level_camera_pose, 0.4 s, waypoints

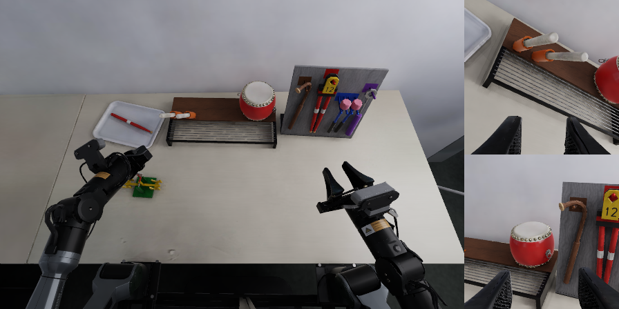R 236 537 226, -29 14 95, 96 0 29, 44. L -258 565 297, 19 52 83, 86 -50 12, 26. Camera 850, -2 89 45, 100 2 0
R559634306471514595596500529044 L435641324519552583586450512026

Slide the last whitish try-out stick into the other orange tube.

R559634306472514595596500529044 L434633313514528595599490489027
